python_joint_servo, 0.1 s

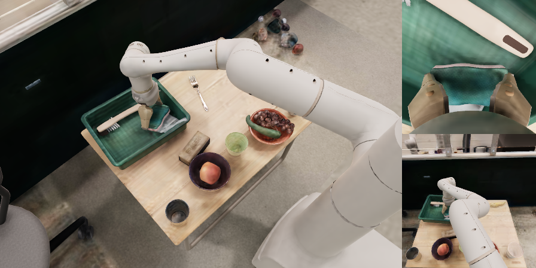R joints 24 76 30 27 -21 87 18, 735 118 37, -18 3 -98, 35 -93 -10, 115. Camera 125 509 1088, 34 -38 -86, -74 -68 0
arm.servo_j([0.423, 1.334, 0.519, 0.465, -0.371, 1.514, 0.313])
arm.gripper.move(0.115)

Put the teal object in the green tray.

arm.servo_j([0.432, 1.342, 0.482, 0.474, -0.339, 1.486, 0.308])
arm.gripper.move(0.076)
